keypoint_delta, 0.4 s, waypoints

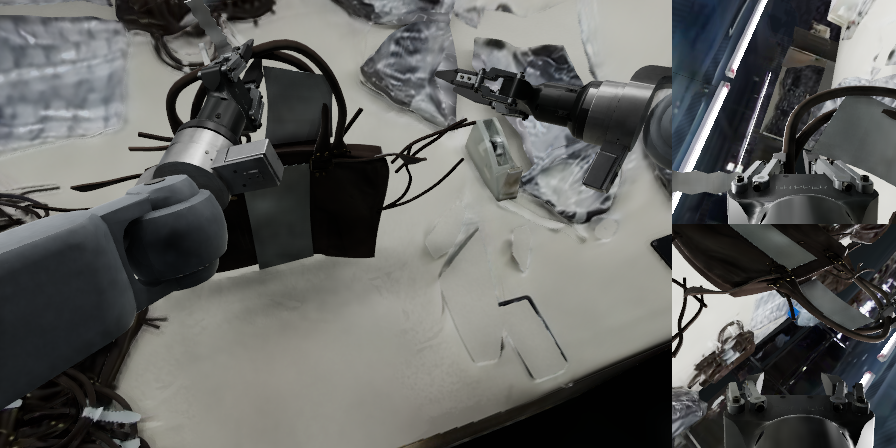R 160 449 534, -78 25 57, -54 -73 -43, 70. L -105 388 523, 16 8 98, 32 94 -13, 22. Camera 1008, 0 83 55, 100 0 0

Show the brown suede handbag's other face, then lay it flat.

R446461446450500439484507416 L462503478595479457613520457
